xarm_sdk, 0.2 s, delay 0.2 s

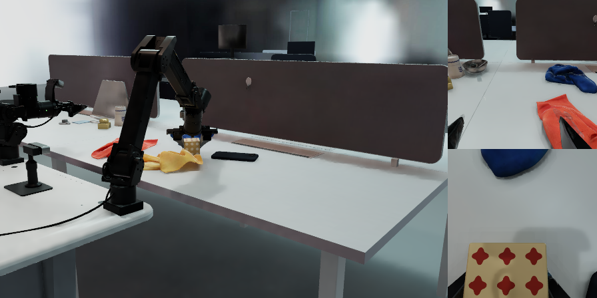R 460 -74 33, 41 47 -78, 73 -68 -2, 56. L 246 294 163, 100 -1 -1, -1 -100 1, 88. Camera -553 -1076 373, 74 63 -24, 64 -76 0
right.set_servo_cartesian([460.4, -73.7, 33.2, -178.5, -38.6, 46.3])
right.set_gripper_position(545)
left.set_servo_cartesian([246.1, 294.4, 162.5, 143.4, -89.1, 36.2])
left.set_gripper_position(850)

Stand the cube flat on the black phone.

right.set_servo_cartesian([461.7, -73.5, 33.3, -178.8, -38.6, 46.3])
right.set_gripper_position(125)
left.set_servo_cartesian([246.1, 294.4, 162.6, 143.0, -89.1, 36.5])
